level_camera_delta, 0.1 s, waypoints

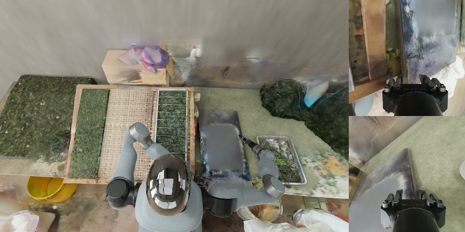R 571 1365 673, -28 53 80, 80 59 -11, 42. L 230 1353 278, 65 75 -13, 74 -66 -9, 43. Camera 1388, 1 84 54, 100 -1 0

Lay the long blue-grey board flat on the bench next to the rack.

R515503497499502499501 L491505496500501501499
